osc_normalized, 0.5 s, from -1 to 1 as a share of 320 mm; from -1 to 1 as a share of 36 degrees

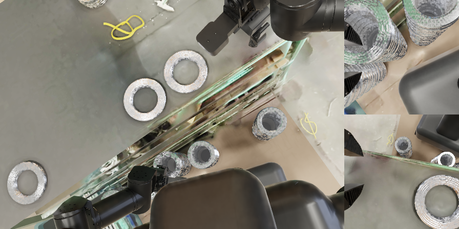R 423 -181 94, 0 0 -100, 89 45 0, 44. L 166 239 -471, 0 1 -100, -89 45 1, 43. Camera 147 -58 853, 19 14 -97, -30 -94 -19

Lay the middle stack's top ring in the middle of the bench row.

[0.000, 0.000, 0.000, 0.000, 0.000, 0.000, 0.06, 0.000, -0.002, -0.005, -0.013, -0.007, -0.004, 1.00]
